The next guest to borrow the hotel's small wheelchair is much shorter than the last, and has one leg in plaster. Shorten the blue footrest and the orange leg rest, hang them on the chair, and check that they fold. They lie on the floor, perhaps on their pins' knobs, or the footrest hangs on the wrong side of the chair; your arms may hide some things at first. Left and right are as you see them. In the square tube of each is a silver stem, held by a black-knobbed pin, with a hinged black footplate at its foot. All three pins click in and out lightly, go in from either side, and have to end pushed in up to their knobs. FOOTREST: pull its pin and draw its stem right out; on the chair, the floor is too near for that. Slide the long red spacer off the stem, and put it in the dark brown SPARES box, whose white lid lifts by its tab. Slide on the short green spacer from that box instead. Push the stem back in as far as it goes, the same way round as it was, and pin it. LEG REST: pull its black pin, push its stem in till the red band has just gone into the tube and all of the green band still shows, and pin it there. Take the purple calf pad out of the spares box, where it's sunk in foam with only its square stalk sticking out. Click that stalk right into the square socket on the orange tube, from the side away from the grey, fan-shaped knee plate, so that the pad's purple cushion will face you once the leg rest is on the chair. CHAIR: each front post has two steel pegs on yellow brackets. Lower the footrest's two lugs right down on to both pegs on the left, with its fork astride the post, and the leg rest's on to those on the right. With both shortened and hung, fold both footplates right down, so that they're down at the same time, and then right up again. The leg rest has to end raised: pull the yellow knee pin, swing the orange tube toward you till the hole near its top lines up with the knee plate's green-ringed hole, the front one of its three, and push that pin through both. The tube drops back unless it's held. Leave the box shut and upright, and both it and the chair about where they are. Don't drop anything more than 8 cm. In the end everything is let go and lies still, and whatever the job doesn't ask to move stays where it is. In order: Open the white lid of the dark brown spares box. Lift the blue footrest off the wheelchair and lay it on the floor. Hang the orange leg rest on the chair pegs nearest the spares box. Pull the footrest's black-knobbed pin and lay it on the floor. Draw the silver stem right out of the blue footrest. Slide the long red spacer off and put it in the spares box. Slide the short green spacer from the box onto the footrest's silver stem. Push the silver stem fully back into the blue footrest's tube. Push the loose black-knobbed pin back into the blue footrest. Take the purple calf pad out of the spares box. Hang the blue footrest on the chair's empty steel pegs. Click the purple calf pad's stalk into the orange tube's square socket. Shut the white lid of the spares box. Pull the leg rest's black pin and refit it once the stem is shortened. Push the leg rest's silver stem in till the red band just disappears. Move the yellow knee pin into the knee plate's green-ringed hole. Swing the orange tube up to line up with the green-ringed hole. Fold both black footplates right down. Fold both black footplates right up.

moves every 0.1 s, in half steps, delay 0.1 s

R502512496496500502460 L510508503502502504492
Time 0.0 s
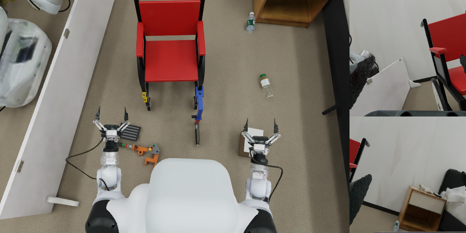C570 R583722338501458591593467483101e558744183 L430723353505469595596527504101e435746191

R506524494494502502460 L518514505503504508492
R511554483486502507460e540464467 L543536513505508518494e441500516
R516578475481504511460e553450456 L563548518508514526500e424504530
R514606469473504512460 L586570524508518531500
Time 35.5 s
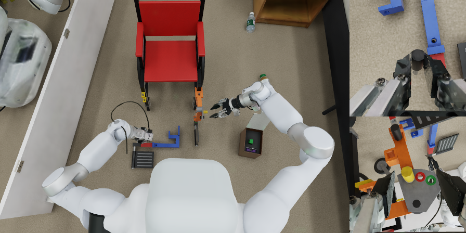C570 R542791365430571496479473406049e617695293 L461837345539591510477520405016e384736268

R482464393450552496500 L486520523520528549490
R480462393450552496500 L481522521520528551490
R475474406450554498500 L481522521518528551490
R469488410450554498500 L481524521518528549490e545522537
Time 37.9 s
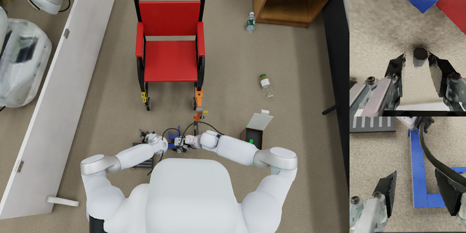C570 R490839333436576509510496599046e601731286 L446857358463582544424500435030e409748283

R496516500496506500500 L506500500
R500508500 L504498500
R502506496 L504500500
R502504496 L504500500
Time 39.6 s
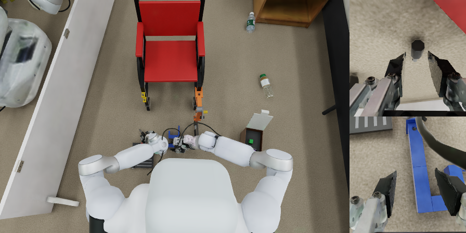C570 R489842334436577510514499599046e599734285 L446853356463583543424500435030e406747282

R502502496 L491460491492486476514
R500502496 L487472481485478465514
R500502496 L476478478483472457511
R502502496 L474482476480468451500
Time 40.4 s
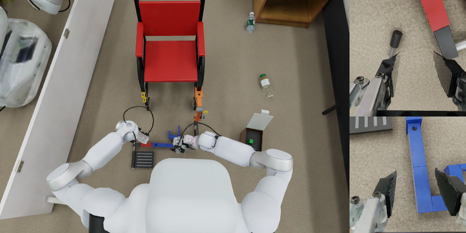C570 R489842334436577510514499599046e599734285 L440843347507599514458515411044e385736270

R502502496 L462488475478466451500
R500502496 L462488475479466453500e479490455
R500502496 L462492475481468459500e489498463
R502502496 L466494476483472463500
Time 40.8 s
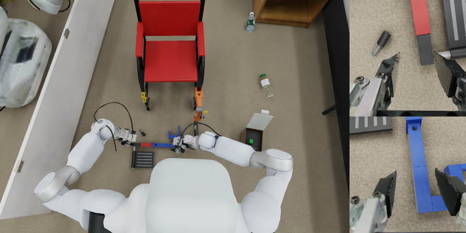C570 R489842334436577510514499599046e599734285 L435840341539592504484511402044e379732262

R502502496 L473498484488480475500
R500502496 L477500492491486485500
R500502496 L492500497495494492500
R502502496 L494500500
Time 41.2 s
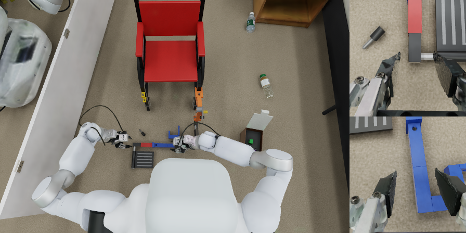C570 R489842334436577510514499599046e599734285 L431839338554584503498504400044e379732258

R502502496
R500502496
R500502496
R502502496
R502502496
R500502496
R500502496
R502502496
R502502496
R500502496
R500502496
R496508498 L504508500
R490514499502496500500 L506514500
R476526504504492500500 L516532501502500502500
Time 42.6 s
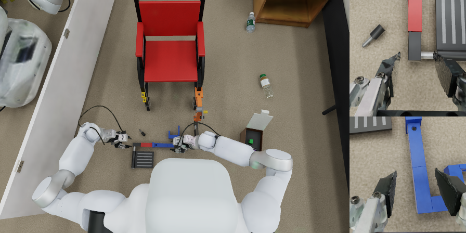C570 R488843334436576510514498599046e597735286 L431840338554584503499504400044e379733258

R466538506506488500500 L522544502
R457550511508486501500 L532556500500502502500
R457558513508486501500 L530562502502502502500
R469554508504492498500 L528552502
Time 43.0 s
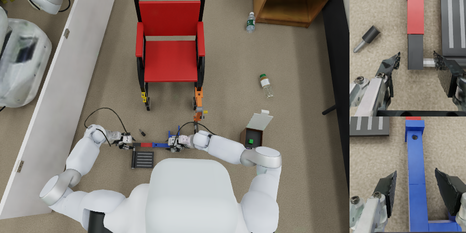C570 R480849337434575509506493600046e589738289 L436849339553585504498506400044e384737260

R478546504 L522544498
R490526499500498498460 L510522503500500502460
R498512494500498500460 L504508504500500500460
R504506496500500500465 L498502502500500500467
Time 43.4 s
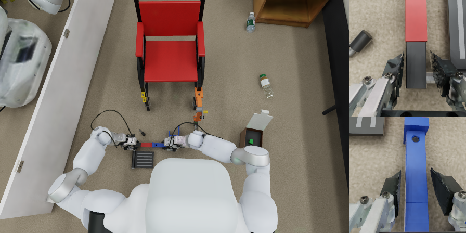C570 R475855338434575508503492600029e580742291 L440855339553585504497506400028e388741262

R504504496500500500479 L498502500500500500479
R504504496500500498479 L500502500500500502479
R504504496500500498479 L500502500498500502479
R504504496
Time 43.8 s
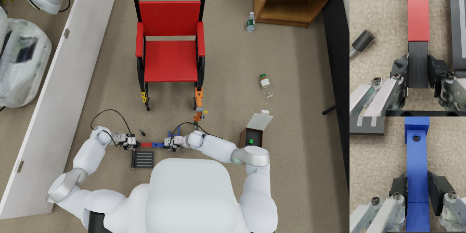C570 R475856338434575508503492600022e580742290 L440855339553585504497506400022e388741262

R504504498
R504504498
R504504498
R504504498 L480502499
R504504496 L460502499
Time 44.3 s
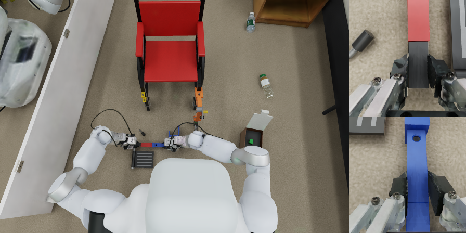C570 R475856338434575508504492600022e580742290 L440855339553585503497506400022e388741263

R504504498 L444502500
R506504500 L430502503
R508504501 L432500505
R508504501 L448498504
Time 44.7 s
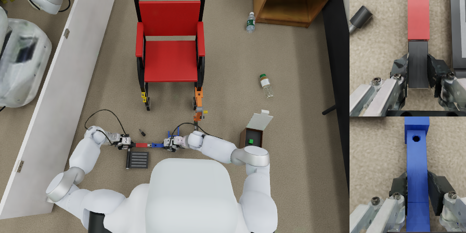C570 R474855337434575508503492600022e580742290 L430856339552585503497505400022e387740263

R508504501 L468496504
R506504502 L486496505
R506504502 L502496506
R506504502 L504496506
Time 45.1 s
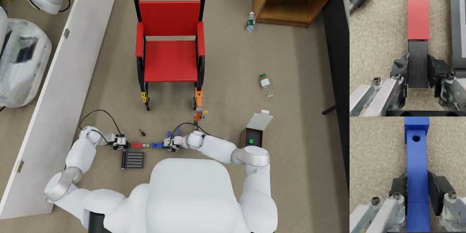C570 R475856337434575508503492600022e580742290 L425856339552586503497505400022e386739263

R506504502 L504494506
R506504502 L504494506
R504504500 L502496506
R504504500 L502496506
R504502500 L502496506
L504496504
L504494504
L502496504
L502496504
L502496504
L502496504
L502496504
R500502500500500500521 L502496504
R500502500500500500521 L502496504
R498498500500500502518 L502496504
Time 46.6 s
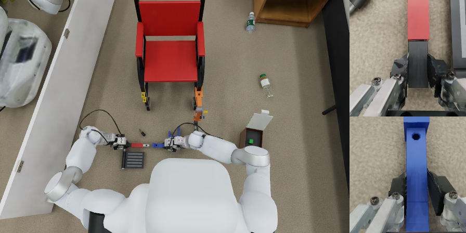C570 R477857338435576508503492600030e580742290 L425856339552585503497505400022e386739264

R486490499500498504506 L502496504
R484490497 L502496504
R484490497
R484490499
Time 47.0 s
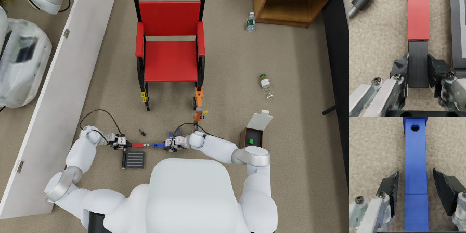C570 R478857338436576508503492600041e581741290 L425856339552585503497505400022e386739264

R492456497
R502424498
R500404502 L494480500
R490404501 L488460501
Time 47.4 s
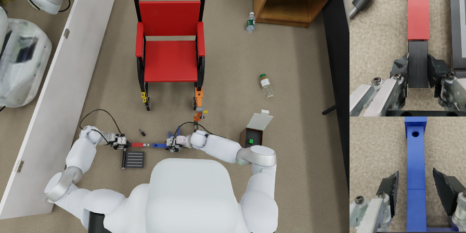C570 R480850337436577508503493600041e586738290 L425855339552585503497505400022e385738263

R472414496498500502500 L490452501
R462424499 L498454500500500498490
R446428500498498502500e493498509 L522460496500502494490
R446436500496500500500e485502511 L532464496497502492490
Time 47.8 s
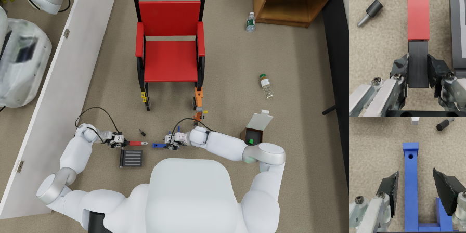C570 R477836337437578507504494600041e592733292 L424846340553585503498505400022e381734261

R440438500496500500500 L546468495497502490490
R438438496496500500500 L548472497497502490490
R444442502498500500500 L548472497495502492490
R448448502498498500500 L550472496495502492490
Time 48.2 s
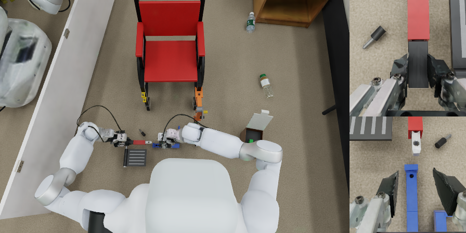C570 R469827336440580505505497600041e589733295 L432840339558581501497503400022e380734260

R462460501 L552468500497502490490
R470468502 L552470500497502488490
R482482499 L532482502500502494490
R484486499 L512494501
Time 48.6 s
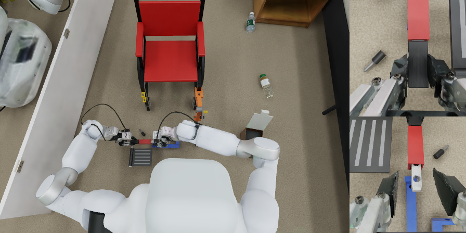C570 R464822337441581504504498600041e586732297 L441834339563578498496501400022e381734261

R488488501
R488488501
R490492501
R492492499
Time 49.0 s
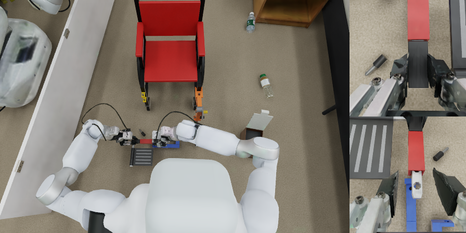C570 R463821337440580504504498600041e586732297 L442833339563577498496502400022e381734261

R492492499
R492494501
R494494500
R494494500
R494494500
R494494500
R494494500
R494496500
R496496500
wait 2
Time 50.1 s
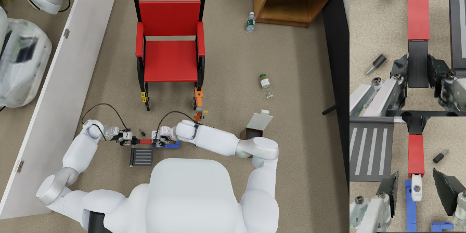C570 R463820337440580504504498600041e585732298 L442834339563577498496502400022e381735261

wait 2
R484516501500500498500
R470532504
R464544503502500498500
R470550502
R476546500
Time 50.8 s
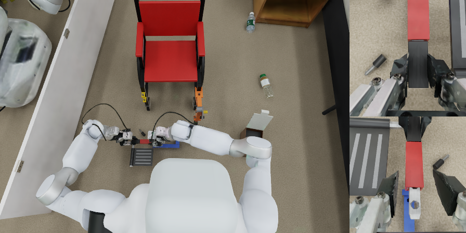C570 R457825338440580505504497600041e579735299 L442834339563577498496502400022e381735261

R478542502
R490528501500500498460
R498514498500500498460
R504506498500500498470
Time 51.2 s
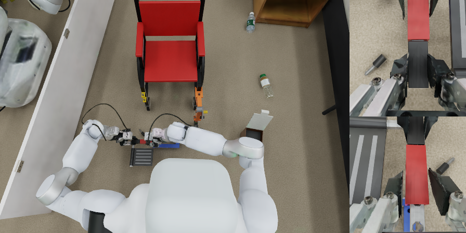C570 R453831338440580505504497600027e573737299 L442834339563577498496502400022e381735261

R502506498500500500477
R502506498500500500477
R504506498500500498477
R504504498
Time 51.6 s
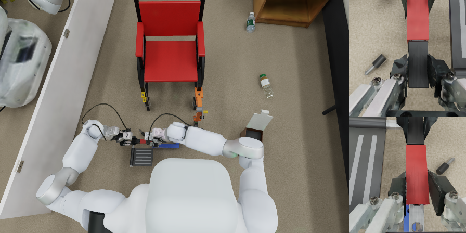C570 R453831338440580505504497600024e573737299 L442834339563578498496501400022e381735261

R504504498
R502504498
R502504498
R526502498
R550498496
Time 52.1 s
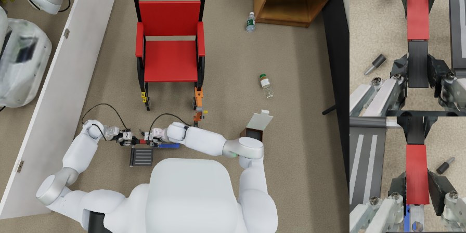C570 R453831338441580505504497600024e574737299 L442834338563578498496501400022e381735261

R566496497
R566496495
R564496495
R564496495
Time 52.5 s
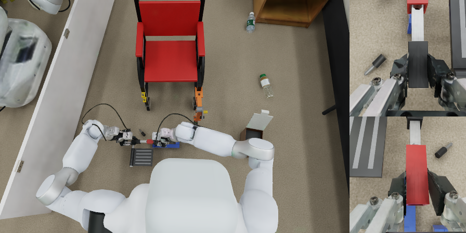C570 R464829338441580505504497600024e583734297 L442834338563578498496501400022e381735261

R564496495
R564494495
R558496496
R550496496
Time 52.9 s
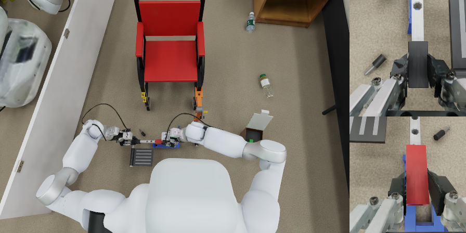C570 R477828337441580505504497600024e593731294 L442834339563577498496501400022e381735261

R534498496
R522498496
R510500497
R506502500
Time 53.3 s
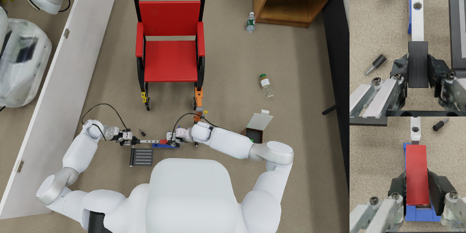C570 R482827337441581505504497600024e598729292 L442834339563577498496501400022e381735261

hold
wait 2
R510494497502504500490
R520486497502508500490
R539468489502518502490
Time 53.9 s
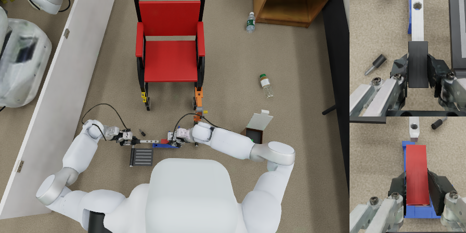C570 R484826337441581507505496600024e600728290 L442834339563577498496501400022e381735261

R553452484502524502490
R568440475502530502490
R572428475504534502490
R576426470504534502490
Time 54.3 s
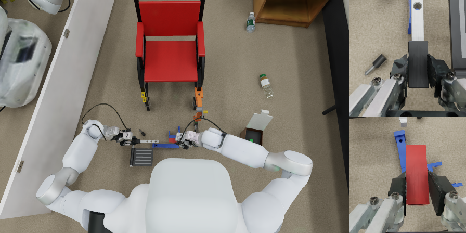C570 R497817335444581520525493597024e612724279 L442834339563577498496501400022e381735261

R574424473504534504490
R581434478504534504490
R587446482504536502490e555442424
R597468489504538502490e545442431 L512494499499498490490
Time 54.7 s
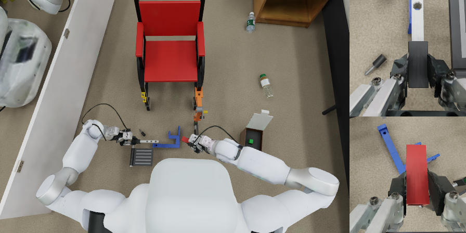C570 R515804332451579536549491587024e625716262 L442834339563577498496501400022e381735260

R602482495504538502490 L524486498501494482490
R614502502502540500490 L528488496499492480490
R617510510504540500490 L530490494499494480490
R621518511504542500490 L532488496501494480490
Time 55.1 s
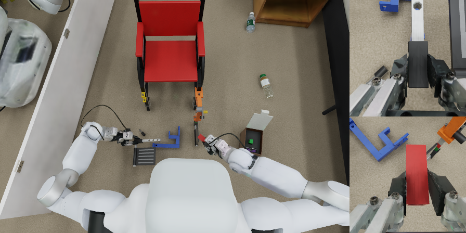C570 R536801333462577552571489569024e633705249 L447830339572569501499502400022e382736259

R625522509504542500490 L530488496501494482490
R627522511504542500490 L530490494499494480490
R627522511502542498490 L530488496499492480490
R625520513504542498490 L528490494499492480490
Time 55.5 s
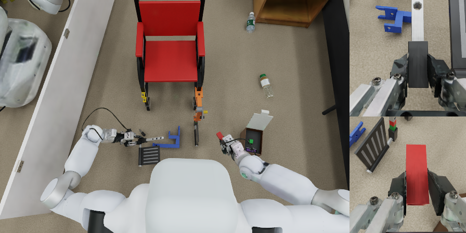C570 R561804336479575563589487544024e635698242 L453827339581558505504503400022e384739257

R625518515504542500490 L528488496501494480490
R627520511504542500490 L530488496501494480490
R629518513504542498490e501502482 L530488496499492480490
R627520513504542498490e499508482 L530488494499494480490
